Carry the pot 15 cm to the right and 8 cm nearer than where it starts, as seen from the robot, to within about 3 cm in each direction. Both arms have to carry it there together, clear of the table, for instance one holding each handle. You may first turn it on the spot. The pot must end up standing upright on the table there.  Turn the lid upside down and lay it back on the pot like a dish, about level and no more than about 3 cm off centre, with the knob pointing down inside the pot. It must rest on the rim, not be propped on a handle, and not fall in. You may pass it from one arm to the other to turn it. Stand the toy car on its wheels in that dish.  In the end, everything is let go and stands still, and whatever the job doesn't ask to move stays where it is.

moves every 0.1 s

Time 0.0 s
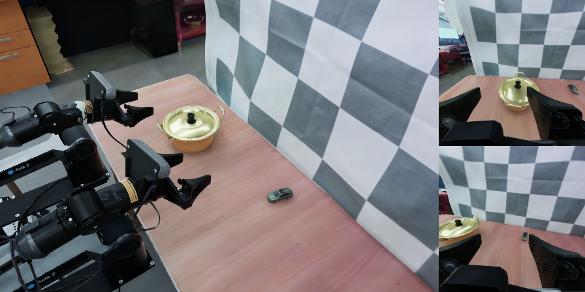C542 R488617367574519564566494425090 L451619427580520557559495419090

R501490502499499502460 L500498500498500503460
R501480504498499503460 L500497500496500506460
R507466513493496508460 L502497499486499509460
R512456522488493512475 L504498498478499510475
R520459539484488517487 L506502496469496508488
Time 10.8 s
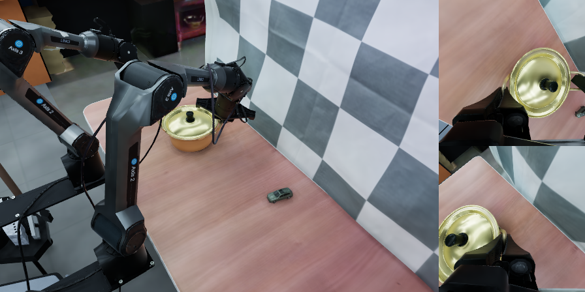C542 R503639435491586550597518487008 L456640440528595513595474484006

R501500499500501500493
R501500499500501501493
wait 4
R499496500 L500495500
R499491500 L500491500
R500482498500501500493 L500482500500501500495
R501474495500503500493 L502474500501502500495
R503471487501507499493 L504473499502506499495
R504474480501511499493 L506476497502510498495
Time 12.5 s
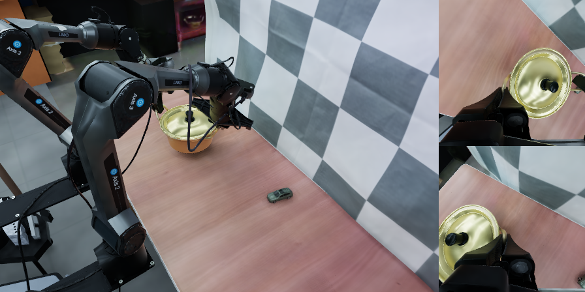C542 R502632419503587549590519461008 L459632436529596504588476458006

R503494463501520498493 L515495491501519498495
R502494463501520498493 L516495491501519498495
R501494464501520498493 L517495490501519498495
R500494464501520498493 L518495489501519498495
R500494464501520498493 L518495489501519498495
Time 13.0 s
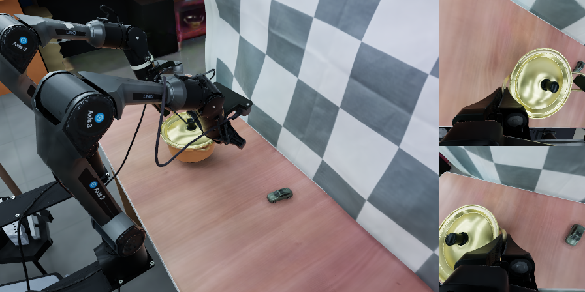C542 R501631404516587546577518439008 L464632432529596496573475437006

R499495464501520498493 L519495488501519498495
R499495465501520498493 L519496487501519498495
R498495466501520498493 L520496487501519498495
R498495466502520498493 L521496486501519498495
R497495467502521498493 L521495485501519498495
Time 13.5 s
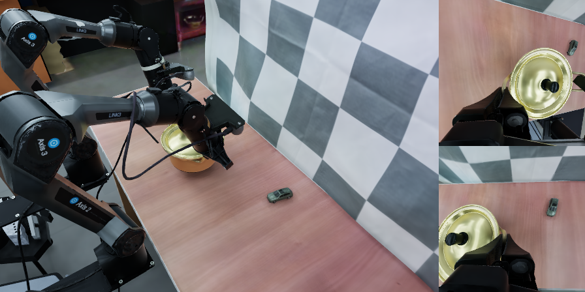C542 R499631391527587540560517422008 L470632427527595489556474421006

R497495467501520498493 L521495485500518499495
R496495468501520498493 L521496484500518499495
R495496468501520499493 L520497484500518499495
R496502473501518499493 L517502485500515499495
R497506478500515498493 L514507488500511499495
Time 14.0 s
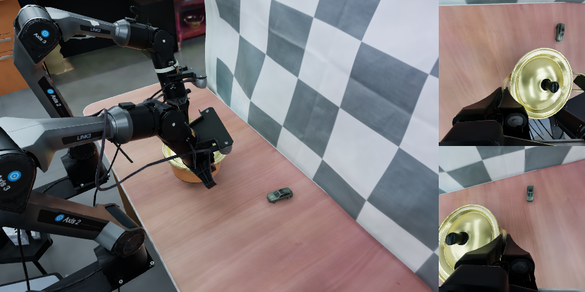C542 R496631378537587532538517409008 L477633421524595482533474409006

R500505486501510498493 L509506492500507499495
R502506492501506498493 L506507495500503499495
R504507496501503498493 L503508497
R504508498501503498493 L502509498
R504508498500502498493 L502509498
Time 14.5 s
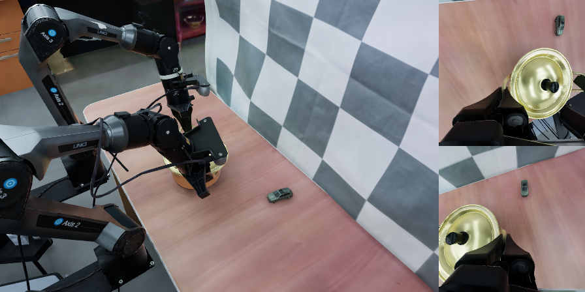C542 R495635375540587529532517407008 L479637419523595480526474407006

R505507498 L502508498
R505508499 L501508499
R504508499 L500509499
R504507499 L500508499
R504504499 L500505499
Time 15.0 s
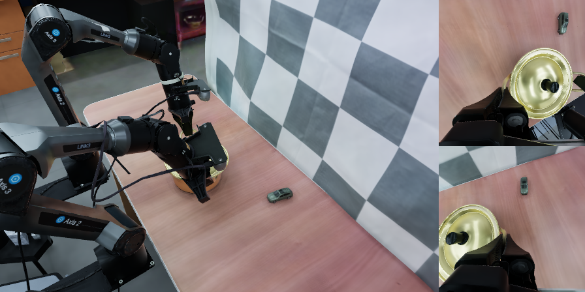C542 R495638375541587529532517407008 L480640419523595480526474407006

R504501499 L500502499
R503501499 L499502498
R503501499 L499502498
R502501499 L499502498
R502501498 L498502498
